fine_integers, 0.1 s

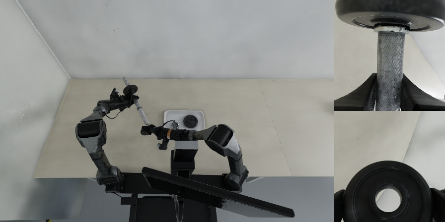R 264 134 112, 35 86 -38, -21 47 86, 93. L 449 221 154, 60 -59 -55, 23 -53 82, 24. Camera -160 38 1046, 51 0 -86, 0 -100 1
26427,13449,11206,65,23077,14369,9303,44861,22077,15411,21164,6231,5797,2389

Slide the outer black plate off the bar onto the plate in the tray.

26126,11195,13007,2152,23378,15305,7582,44979,22254,15175,21306,6152,5926,0
